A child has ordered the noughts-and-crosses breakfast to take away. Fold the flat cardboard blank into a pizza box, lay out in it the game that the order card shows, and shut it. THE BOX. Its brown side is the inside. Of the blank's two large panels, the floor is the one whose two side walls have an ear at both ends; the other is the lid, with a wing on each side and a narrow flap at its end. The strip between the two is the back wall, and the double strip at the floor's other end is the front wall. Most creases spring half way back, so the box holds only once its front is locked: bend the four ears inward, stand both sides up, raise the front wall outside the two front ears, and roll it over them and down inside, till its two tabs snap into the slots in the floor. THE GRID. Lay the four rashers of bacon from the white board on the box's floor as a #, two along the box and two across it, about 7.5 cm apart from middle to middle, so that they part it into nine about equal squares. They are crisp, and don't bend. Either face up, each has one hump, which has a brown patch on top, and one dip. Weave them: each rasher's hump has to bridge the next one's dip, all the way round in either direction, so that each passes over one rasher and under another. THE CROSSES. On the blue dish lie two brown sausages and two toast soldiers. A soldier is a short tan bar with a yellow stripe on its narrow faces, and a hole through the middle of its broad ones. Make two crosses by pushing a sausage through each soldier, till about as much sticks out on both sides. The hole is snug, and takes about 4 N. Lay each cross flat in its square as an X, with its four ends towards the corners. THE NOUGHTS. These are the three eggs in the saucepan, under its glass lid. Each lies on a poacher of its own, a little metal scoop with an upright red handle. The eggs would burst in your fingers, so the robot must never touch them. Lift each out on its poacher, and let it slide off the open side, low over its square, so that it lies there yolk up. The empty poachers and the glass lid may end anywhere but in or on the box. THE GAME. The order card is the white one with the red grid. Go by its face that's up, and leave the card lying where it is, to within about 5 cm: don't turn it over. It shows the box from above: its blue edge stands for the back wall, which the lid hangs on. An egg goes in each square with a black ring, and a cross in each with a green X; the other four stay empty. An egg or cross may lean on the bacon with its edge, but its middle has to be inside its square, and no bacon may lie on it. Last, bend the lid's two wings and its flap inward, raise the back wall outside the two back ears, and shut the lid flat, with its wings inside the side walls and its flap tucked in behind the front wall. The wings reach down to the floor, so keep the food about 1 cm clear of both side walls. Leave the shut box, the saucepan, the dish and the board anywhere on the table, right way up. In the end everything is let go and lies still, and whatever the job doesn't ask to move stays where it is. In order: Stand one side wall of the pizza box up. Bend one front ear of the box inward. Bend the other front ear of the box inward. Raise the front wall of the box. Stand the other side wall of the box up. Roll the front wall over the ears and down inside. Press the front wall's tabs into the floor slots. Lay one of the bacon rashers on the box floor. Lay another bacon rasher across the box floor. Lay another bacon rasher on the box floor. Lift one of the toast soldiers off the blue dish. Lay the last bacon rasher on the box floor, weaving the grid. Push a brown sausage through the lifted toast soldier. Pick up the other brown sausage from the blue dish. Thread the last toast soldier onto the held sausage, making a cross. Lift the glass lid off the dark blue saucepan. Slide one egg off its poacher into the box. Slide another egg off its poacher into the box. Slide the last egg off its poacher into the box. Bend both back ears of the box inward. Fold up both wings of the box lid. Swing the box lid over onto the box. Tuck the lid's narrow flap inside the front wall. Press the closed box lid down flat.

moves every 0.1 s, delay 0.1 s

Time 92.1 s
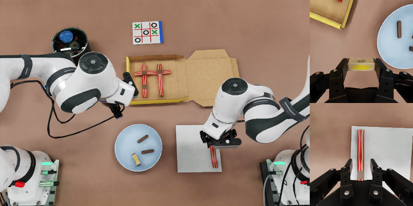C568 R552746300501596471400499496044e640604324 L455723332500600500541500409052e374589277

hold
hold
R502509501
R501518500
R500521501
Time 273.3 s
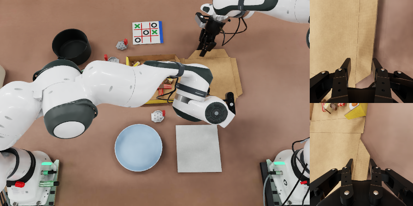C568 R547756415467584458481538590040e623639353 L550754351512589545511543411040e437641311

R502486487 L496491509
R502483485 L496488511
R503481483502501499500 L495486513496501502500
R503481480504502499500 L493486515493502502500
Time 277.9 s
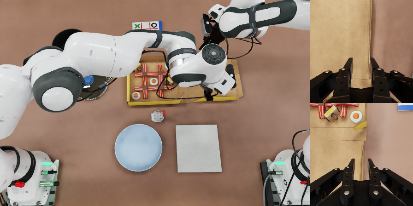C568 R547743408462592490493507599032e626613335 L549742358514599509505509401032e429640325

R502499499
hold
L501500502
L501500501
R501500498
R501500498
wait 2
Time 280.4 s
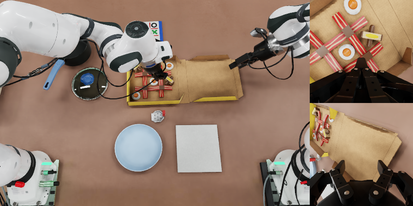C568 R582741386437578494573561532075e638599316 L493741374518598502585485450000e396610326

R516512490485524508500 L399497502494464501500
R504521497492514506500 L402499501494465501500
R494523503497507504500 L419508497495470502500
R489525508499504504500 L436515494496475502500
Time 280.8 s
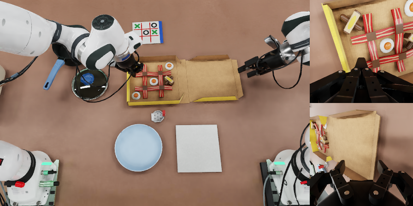C568 R590744380433574496574567505075e641599315 L467742380519598500597481486000e387603322

R488524510500504504500 L459521490498484502500
R487521512501503504500 L476524488499492501500
R488516514502502504500 L487522487500496501500
R488512515503502504500 L494522488
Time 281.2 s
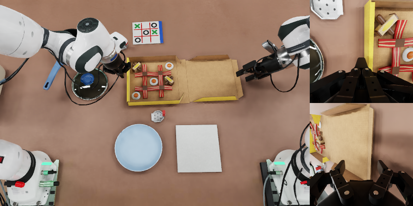C568 R590750379433574495574567501075e644601319 L456747380518598500598482503000e384602321

R489508515504502504500 L498520489
R490506515504501504500 L499516491
R491504514504501504500 L497511493
R491504514504501503500 L496507495
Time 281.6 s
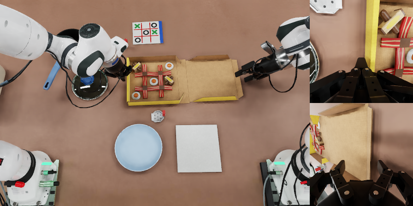C568 R589751379433574495574567501075e645603321 L457751379519598500598481505000e386604323

R491504513504501503500 L495504497
R491504513504501503500 L494504497
R492504511503501503500 L494504497
R494504508502500503500 L494504496
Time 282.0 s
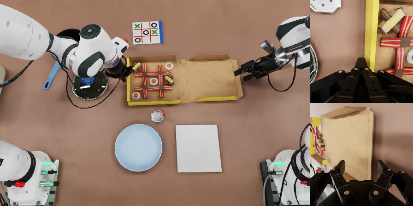C568 R588752381432573497573568501075e645603322 L458752379519598500598481505000e386604324

R497503505 L495504496
R499501503 L496503496
L496502496
R501498500 L497501496
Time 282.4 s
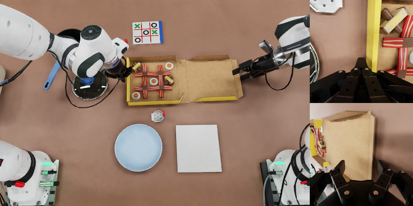C568 R587753383430572497571570502075e647605325 L457752379517598501598483504000e387605324

R501497499 L497500497
R501497498 L498499498
R501497498 L499498500
R501497498 L499497500
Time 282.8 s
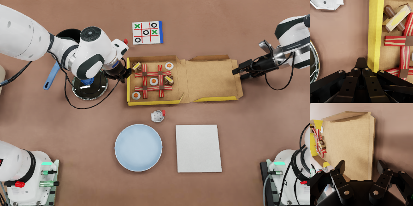C568 R587753383430571497571570502075e647606325 L456753378517598501598483504000e387605324

R501497498 L499497500
R501497498 L499497500
R501497498 L499497500
R501497498 L499497500
R501498498 L499497500
R501498497 L499497500
R500499496 L499498500
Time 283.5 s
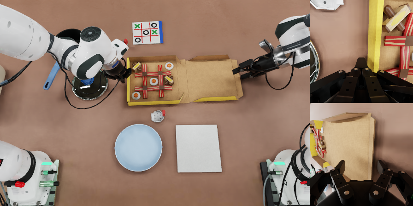C568 R587753383430572498572570503075e646605324 L456753378517598501598483504000e387605324

R500499496 L499498500
R499499498
R499499499
L498500499
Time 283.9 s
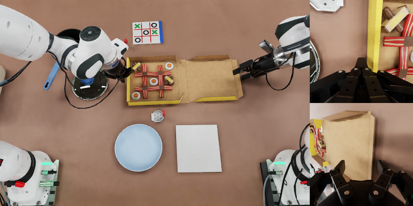C568 R587752382431572498572569503075e646605324 L456752378517598501598483504000e387604324

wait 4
R498500501 L502500500
R496501501 L504500499
R493501500 L505500499
R491501500 L506500499
R490501500 L506500500
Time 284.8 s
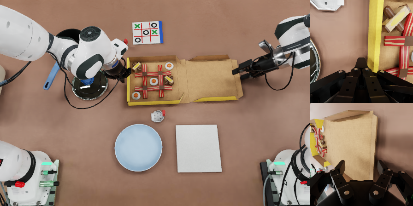C568 R586752382430571498571570502075e646605324 L456753378517598501598483504000e386604324

R490501500 L505500500
R491497500 L505500500
R492494501 L505500501
R492486501 L505500501
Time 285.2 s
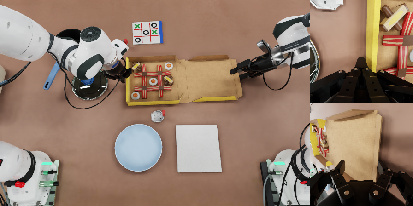C568 R583751382429571497571571503075e645604323 L457753377517598501598483504000e387604323

R491480500 L504500501
R487471499 L504500502
R484465497 L504500502
R476458496 L503500503
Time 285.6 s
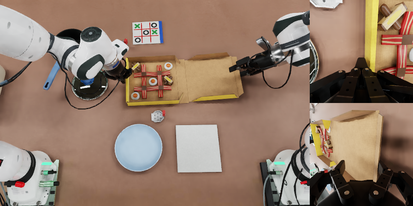C568 R580746383429570498570571503075e642601320 L457753377517599501598483504000e387604323

R469454496 L503500502
R463451496500501495500 L501501502
R459450495500501493500 L501501502
R455449495500501489500 L500502501
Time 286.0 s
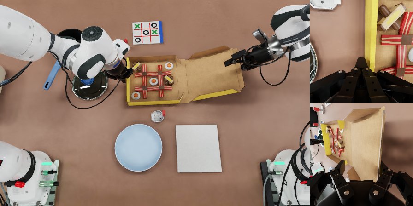C568 R571732383429571498571571503075e633596309 L458752377517599501598483504000e387604323

R452447495500501487500 L500502501
R451447497501501487500 L500502500
R451448499501500489500 L500502500
R453455500501499490500 L500502500
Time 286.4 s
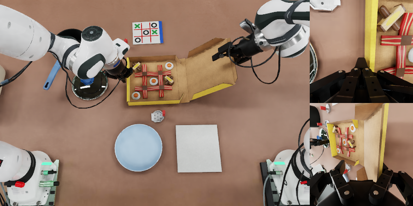C568 R553715381438578499578562502075e620592292 L458752378517599501598483504000e387604323

R453461502500499491500 L500502500
R450468504500499491500 L500502500
R445472505499500492500 L500502500
R441477508500500493500 L500502500
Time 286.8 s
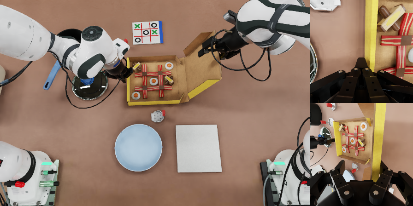C568 R541706378444583498583556503075e615591284 L458752378517599501598483504000e387604323

R438482509500500494500 L500502500
R434489511500500495500 L500502500
R431494512499500497500
R428500513498500499500
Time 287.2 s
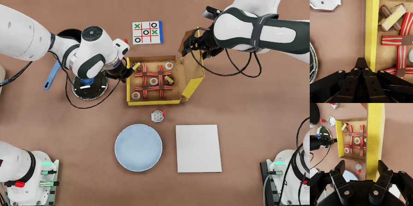C568 R525701377455589500589545504075e615592288 L458752378517599501598483504000e387604323

R427505514498500501500
R427511515497500502500
R429517515497500502500
R431524515497500502500
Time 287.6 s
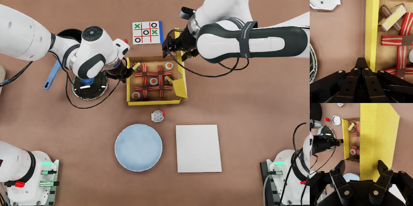C568 R508701376460592500591540504075e617595304 L458753378517599501598483504000e387605324

R433529515498501503500
R436535516498501503500
R439539516
R455532517
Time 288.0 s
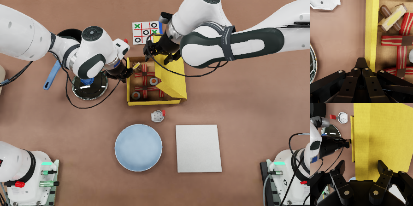C568 R490709375459591498591541504075e611603318 L458753378517599501598483504000e387605324

R469523517
R482515518
R489509518
R492508517503502501500
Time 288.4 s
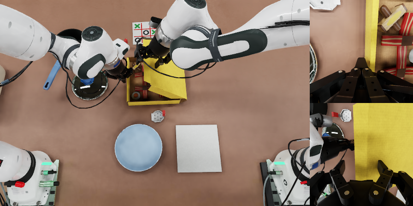C568 R484712375458591496591542503075e606608324 L458753378517599501598483504000e387605324

R492508515
R492509512
R493509508
R495506505
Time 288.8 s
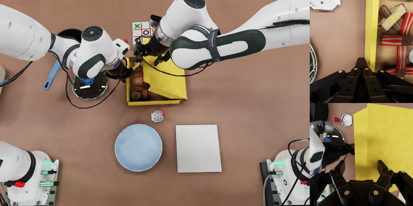C568 R483714379458591499591542503075e606609325 L458753378517599501598483504000e387605324

R497502502
hold
R501497499
R502497499
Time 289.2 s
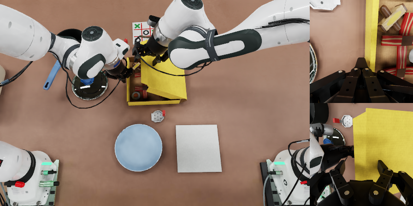C568 R481715380457590499590543503075e605611327 L458753378517599501598483504000e387605324

R503498499
R503498499
R503498499
R503498499
R503498499
R503498499
R503498499
R503499499
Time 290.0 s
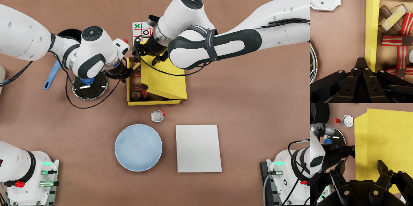C568 R481715380457590499590543503075e605611327 L458753378517599501598483504000e387605324

R503500498
R503501498
R503502498
R503502499
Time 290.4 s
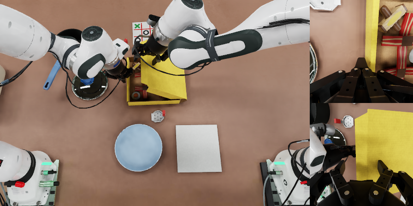C568 R481714379457590499590543503075e605610326 L458753378517599501598483504000e387605324

R502501500
hold
hold
R490511500
R479522500
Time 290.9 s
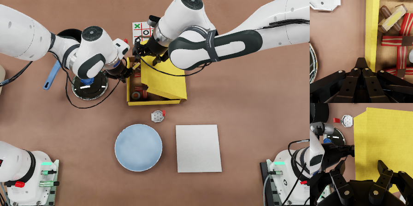C568 R482715379458591499591542503075e604611326 L458753378517599501598483504000e387605324

R479522499
R478518500
R497509503498499501500
R516502507
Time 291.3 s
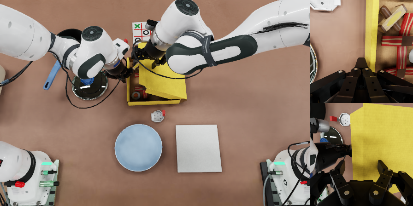C568 R481719378460592500591540503075e603611326 L458753378517599501598483504000e387605324

R541506508499499499500
R562511505499499498500
R575519501500498497460 L494487499
R578524497500498498460 L488474499
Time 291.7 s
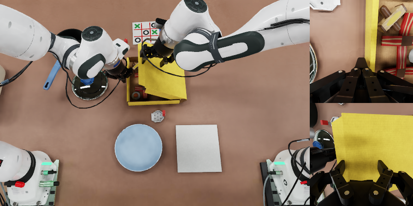C568 R492722381462593500593538501075e608610327 L458752378517599501598483504000e387604323

R577530494500498498460 L488456499
R573533493500498498460 L488440497
R568538494500498498460 L490440493501511506500
R563542495500498499465 L493446491503523511500
